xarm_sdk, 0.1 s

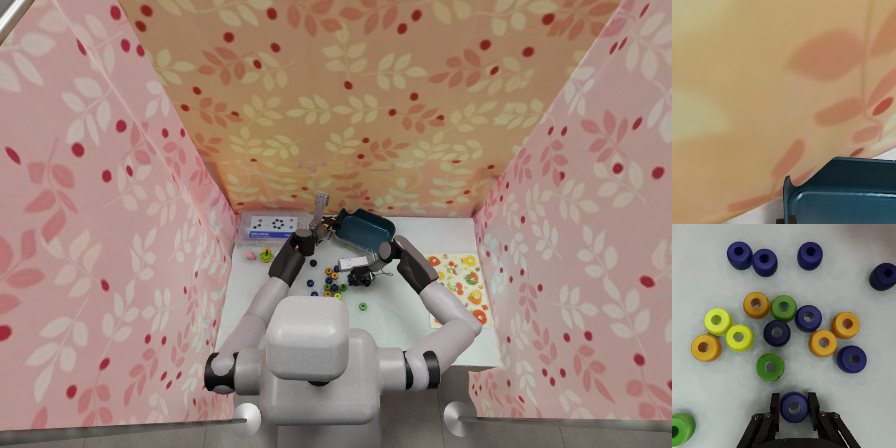R 372 -100 22, -9 49 -86, 98 17 -1, 26. L 628 -48 58, 68 -46 -56, -44 -88 20, 3. Camera -90 -34 1338, 47 0 -88, -1 -100 0
right.set_servo_cartesian([372.5, -99.6, 22.0, -179.7, -30.2, 99.9])
right.set_gripper_position(313)
left.set_servo_cartesian([628.2, -47.9, 58.5, 160.8, -53.3, -10.8])
left.set_gripper_position(41)

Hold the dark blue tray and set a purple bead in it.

right.set_servo_cartesian([392.8, -110.7, 56.9, -180.1, -30.0, 97.2])
right.set_gripper_position(170)
left.set_servo_cartesian([628.2, -49.0, 58.9, 160.6, -53.2, -10.4])
left.set_gripper_position(0)
